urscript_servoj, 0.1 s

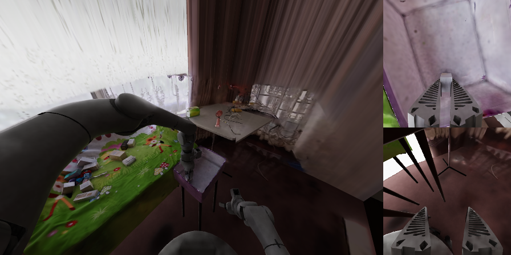R joints -68 1 0 -101 -1 -53 1, 431 -226 -257, 50 1 -87, 0 -100 -1, 119. L joints -46 5 132 -66 -108 56 -6, 509 55 -58, 0 0 -100, -82 -57 0, 29. Base. Camera 41 25 598, 87 1 -50, 0 -100 -1
servoj([-1.1815, 0.0115, 0.0050, -1.7646, -0.0095, -0.9322, 0.0090]) # right
rq_move(2) # right
servoj([-0.8046, 0.0857, 2.2984, -1.1527, -1.8817, 0.9801, -0.1117]) # left
rq_move(193) # left
set_base([0.000, 0.000, 0.0000])

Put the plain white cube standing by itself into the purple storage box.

servoj([-0.7827, 0.0586, 2.3061, -1.1341, -1.8911, 0.9706, -0.1001]) # left
rq_move(199) # left
set_base([0.000, 0.000, -0.0004])
